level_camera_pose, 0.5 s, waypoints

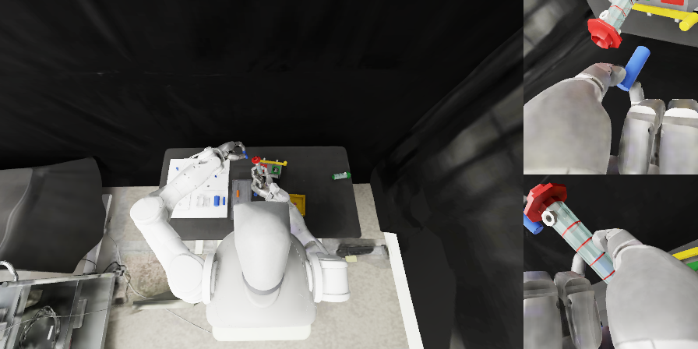R -21 1074 474, -11 -36 93, 98 -20 4, 21, tips -39 -81 196, -38 -109 196, -19 -77 100, 0 -79 94, 19 -84 81. L -94 989 518, 72 69 3, -26 23 94, 13, tips -39 87 192, -38 107 193, -17 76 101, 2 78 95, 22 81 85. Camera 1268, -1 93 37, 100 1 0
R495768369489464593598480504021t500500500i500500500m500500500r500500500l500500500 L477747379572569503474523594013t500500500i500500500m500500500r500500500l500500500

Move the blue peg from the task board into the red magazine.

R495768368489464593598480504000 L488735376571570496482524595000
